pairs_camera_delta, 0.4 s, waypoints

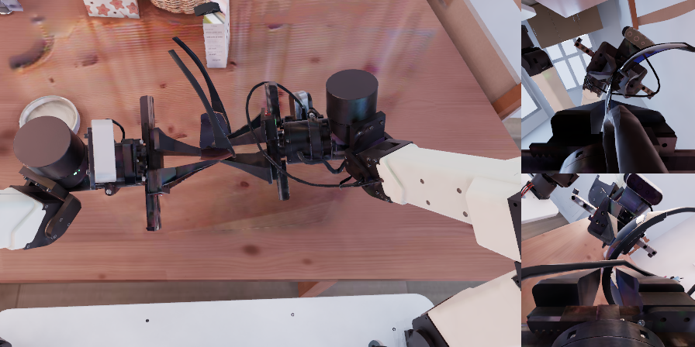R -52 -30 597, -99 10 8, -13 -88 -46, 19. L -63 -20 562, 100 -8 4, -8 -99 9, 7. Camera 725, 8 -39 -92

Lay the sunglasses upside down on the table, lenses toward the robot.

R: position x=+12 y=-1 z=+0 rotation rx=+0.4 ry=-0.1 rz=+0.0 grip=+11 | L: position x=-4 y=+0 z=+1 rotation rx=-0.4 ry=-0.4 rz=+0.1 grip=-7
